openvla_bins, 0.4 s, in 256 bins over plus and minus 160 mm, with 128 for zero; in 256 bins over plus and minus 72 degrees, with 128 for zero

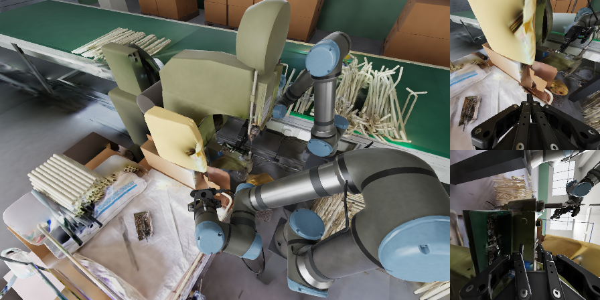R 72 -23 1117, -50 81 -30, -16 -43 -89, 37. L -86 201 826, -14 -12 98, 99 -10 13, 0. Camera 984, 0 -65 -76

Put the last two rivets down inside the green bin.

117 133 114 119 123 130 108 176 71 165 127 134 145 1
